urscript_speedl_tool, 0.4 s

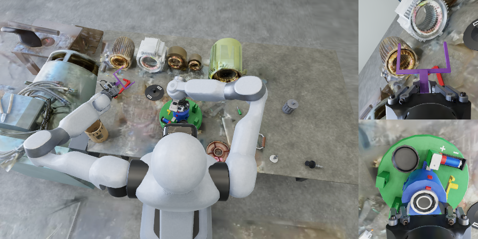R 25 1140 681, 7 97 24, -96 0 27, 61. L -382 1117 831, 3 57 82, 56 67 -49, 18. Camera 1291, 1 89 46, 100 -1 0

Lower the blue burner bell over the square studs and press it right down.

speedl(in_tool([0.000, 0.000, 0.000, 0.00, 0.00, 0.00]), a=5) # right
rq_move(196) # right
speedl(in_tool([0.098, 0.089, 0.025, -0.40, -0.03, 0.58]), a=5) # left
rq_move(255) # left
